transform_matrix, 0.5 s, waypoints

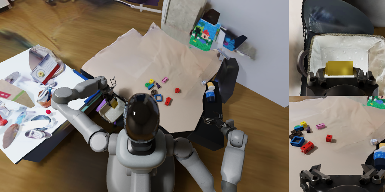R 299 -472 205, 75 28 -60, 35 -94 1, 97. L 436 276 -22, -14 -22 -96, -84 54 0, 64. Camera -181 -7 1301, 48 1 -88, 6 -100 2
right matrix: 0.561 0.349 0.751 0.299 0.214 -0.937 0.275 -0.472 0.800 0.007 -0.600 0.205; gripper: 0.097
left matrix: -0.524 -0.840 -0.139 0.436 -0.810 0.542 -0.223 0.276 0.263 -0.004 -0.965 -0.022; gripper: 0.064

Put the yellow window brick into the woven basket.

left matrix: -0.520 -0.843 -0.140 0.424 -0.813 0.539 -0.222 0.307 0.263 -0.001 -0.965 -0.068; gripper: 0.023
